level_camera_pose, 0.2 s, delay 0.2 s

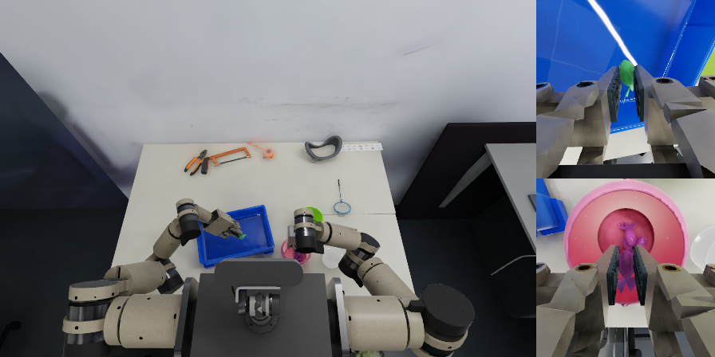R 91 1134 382, 0 100 1, 100 0 1, 12. L -137 1139 446, 45 89 5, 80 -42 43, 11. Camera 1241, -1 85 52, 100 2 0
R523783346500600501600500501012 L466785361545589505580458543011

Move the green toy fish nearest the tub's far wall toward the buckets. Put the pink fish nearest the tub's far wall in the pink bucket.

R523788345500600501600500502000 L468789359546589504579457544004
